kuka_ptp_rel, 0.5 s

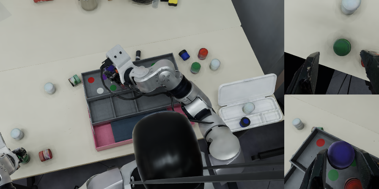R joints -68 -8 21 4 84 70 -52, 360 85 152, 61 52 -59, 59 -80 -10, 34. L joints 41 80 56 3 -91 75 4, 164 417 82, 39 14 -91, 35 -94 0, 56. Camera -66 72 950, 37 -8 -92, -20 -98 0

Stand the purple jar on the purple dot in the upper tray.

R: PTP_REL {A1 -4.35, A2 5.23, A3 1.86, A4 8.36, A5 -2.61, A6 -2.80, A7 -2.63}
R: GRIP(21.5)
L: PTP_REL {A1 0.64, A2 0.19, A3 0.10, A4 -0.05, A5 -0.44, A6 -0.34, A7 0.12}
